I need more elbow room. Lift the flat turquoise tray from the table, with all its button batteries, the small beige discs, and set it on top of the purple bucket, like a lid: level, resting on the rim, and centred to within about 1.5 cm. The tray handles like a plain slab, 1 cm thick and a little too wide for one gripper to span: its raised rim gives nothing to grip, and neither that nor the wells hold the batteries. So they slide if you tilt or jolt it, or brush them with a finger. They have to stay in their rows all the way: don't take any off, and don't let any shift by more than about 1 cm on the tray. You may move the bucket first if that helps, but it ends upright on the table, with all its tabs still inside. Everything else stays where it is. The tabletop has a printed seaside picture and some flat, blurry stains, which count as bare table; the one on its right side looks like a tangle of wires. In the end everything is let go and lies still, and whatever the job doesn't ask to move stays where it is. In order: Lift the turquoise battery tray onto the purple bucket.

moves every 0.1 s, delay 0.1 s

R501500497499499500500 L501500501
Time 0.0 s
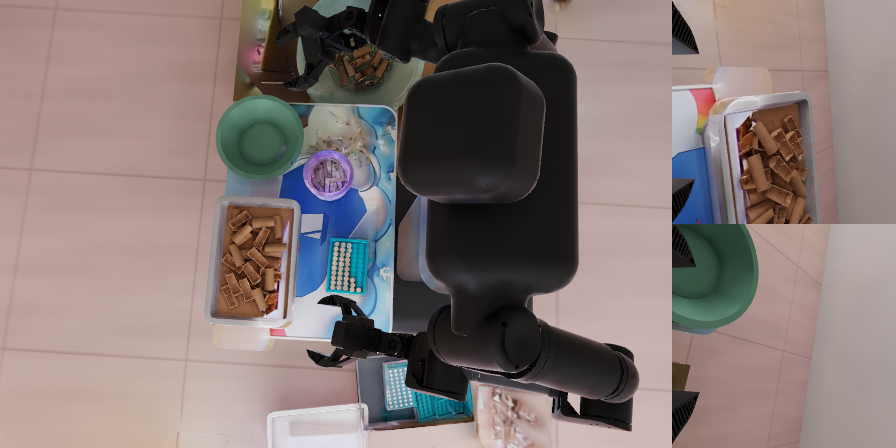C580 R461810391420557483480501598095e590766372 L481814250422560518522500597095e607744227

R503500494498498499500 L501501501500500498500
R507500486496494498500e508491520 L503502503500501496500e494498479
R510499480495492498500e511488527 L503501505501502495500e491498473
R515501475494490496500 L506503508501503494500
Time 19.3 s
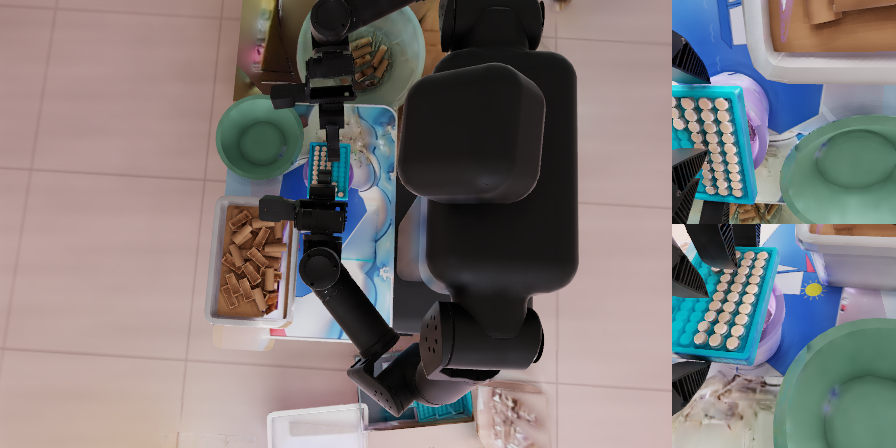C580 R496826346503588452494548588055e554751415 L491826328503588548505452587055e531772228

R503499487496499500500 L505499508
R503498487496499500500e498498502 L505498508e496498498
R503497487496500499500e497498502 L506498508e495498498
R500500500500500500500 L500500500500500500500
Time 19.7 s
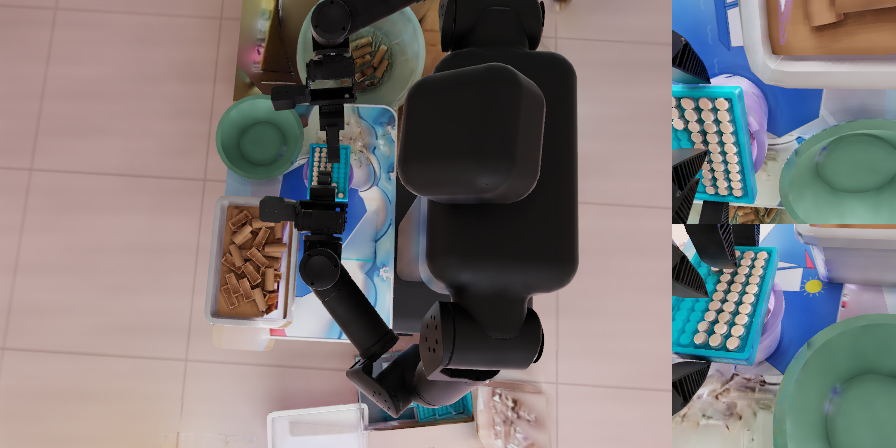C580 R496828346503588452494548588055e553751415 L491828328503588548505452587055e531771227

R500500500
hold
R501499497
R501499497
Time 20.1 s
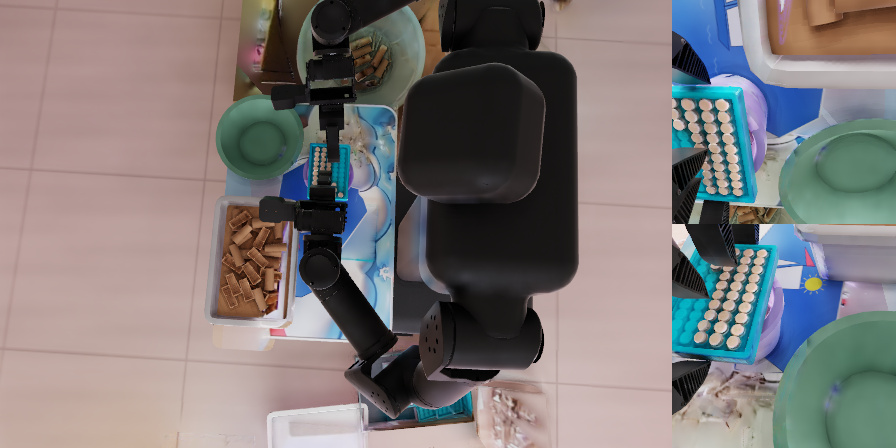C580 R496828347502588452495548588053e553750415 L491828328503588548505452587054e530771227

R500499497
R501498499499500500540 L501499499500500500540
R501498502499500500540 L500499497500500500540
R500496510501500500532 L499497491500500500532
R500494514501500500515 L499494486500500500514
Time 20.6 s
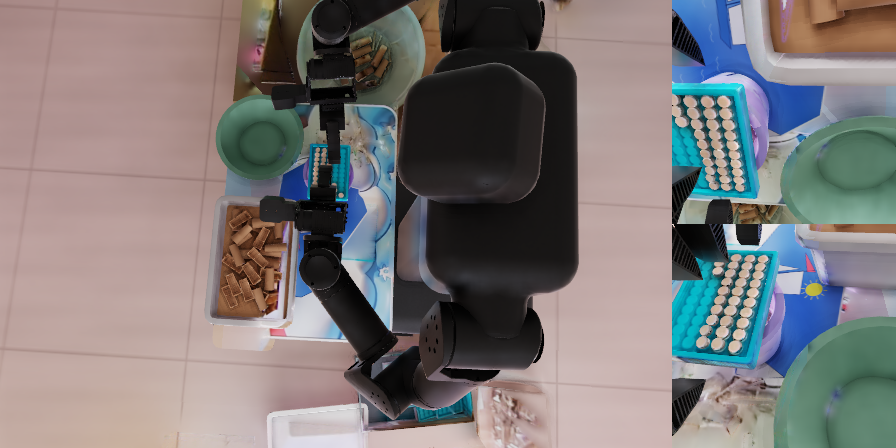C580 R496827347503587451495549587090e554748417 L492826327504587549505451587092e530771225

R500487516 L498487485
R501482516 L498482485
R500479514 L498478489
R500478510 L498478491
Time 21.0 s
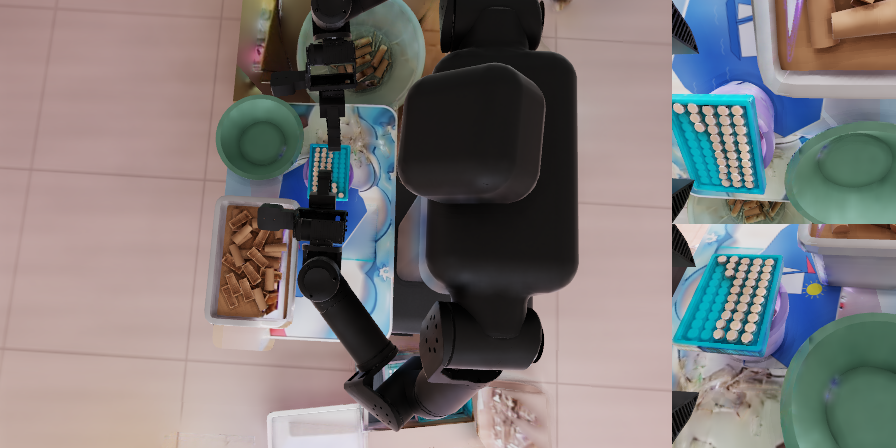C580 R496821351503587450495550587095e554744420 L492820322504587549506451587095e530770222

R499483506 L498483495
R499489504 L497489497
R500495503 L498494498e493496494
R500499503 L497498498e493496494
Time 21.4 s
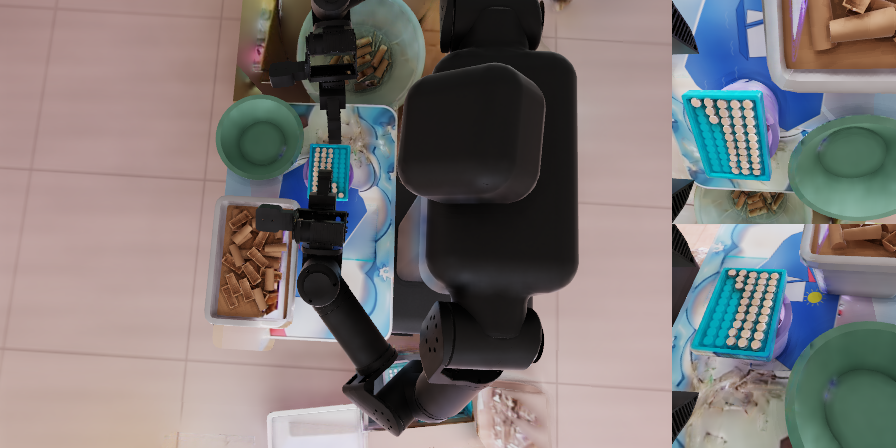C580 R496814353503587451494550587095e554740423 L491813321504587549505451587095e530769220

R500501503 L498501497
R500501503
R500501503 L499501498
R500501503
R499501502
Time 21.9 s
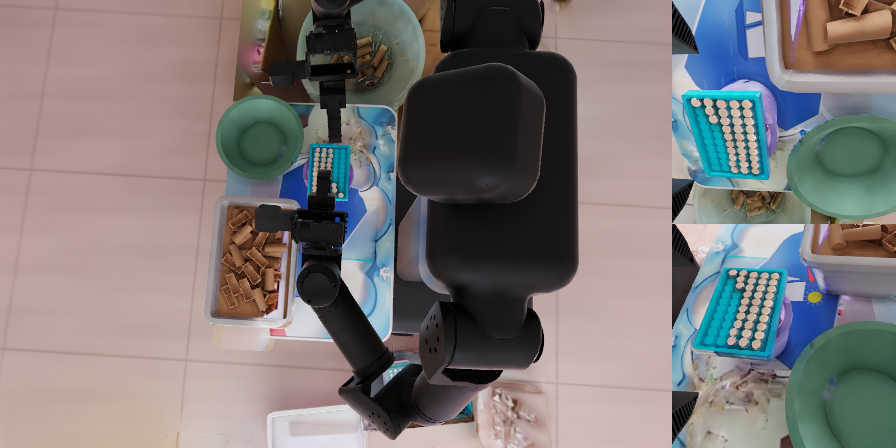C580 R496814353503587451495549587095e554740423 L491814321504587549506451587095e529768219

hold
hold
hold
hold
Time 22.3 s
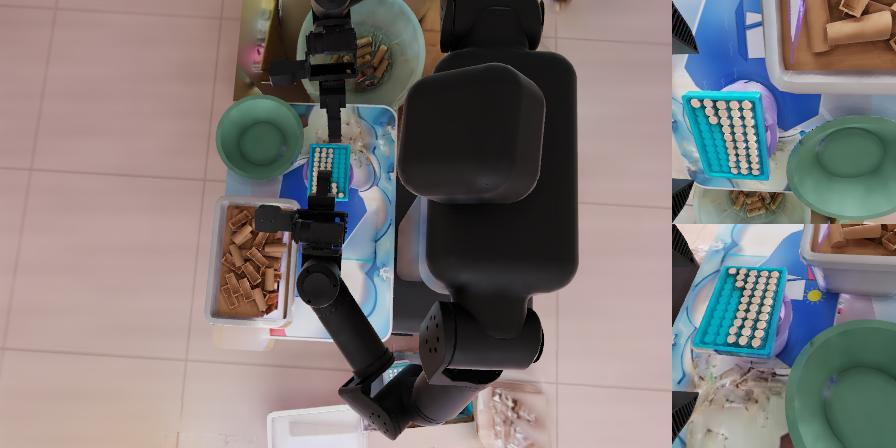C580 R496814353503587451494549587095e554740423 L491814320504587549506451587095e529768219

hold
hold
hold
hold
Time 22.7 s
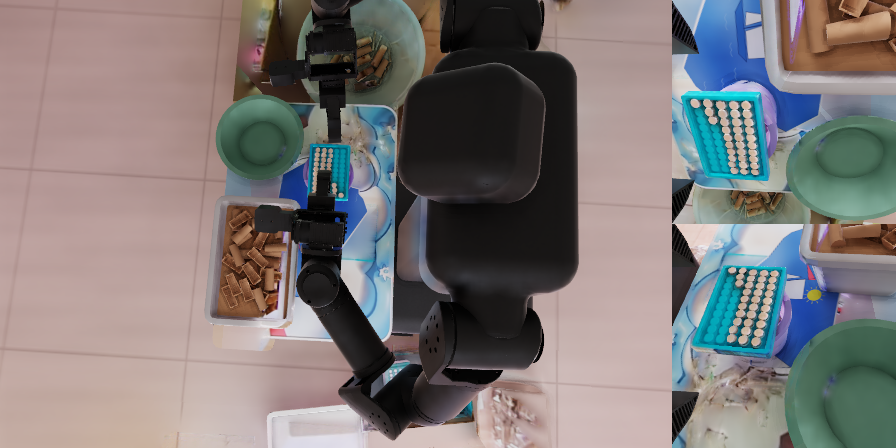C580 R496814353503587451494549587095e554740423 L491814320504587549506451587095e529768219

hold
hold
hold
hold
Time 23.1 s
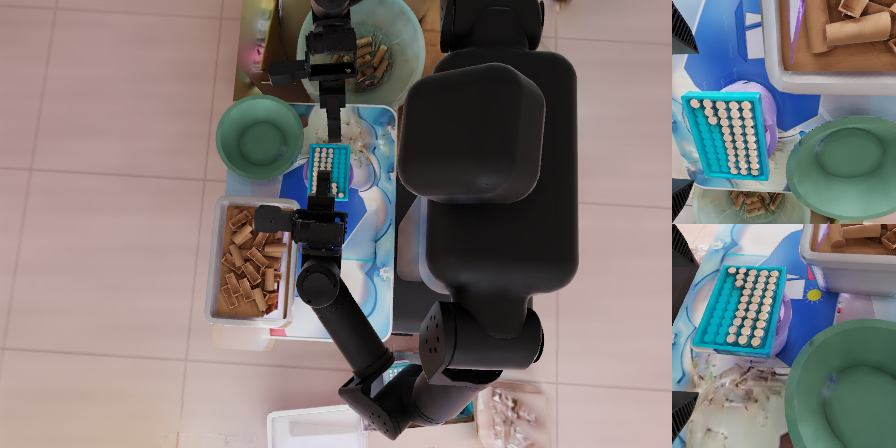C580 R496814353503587451494549587095e554740423 L491814320504587549506451587095e529768219

done
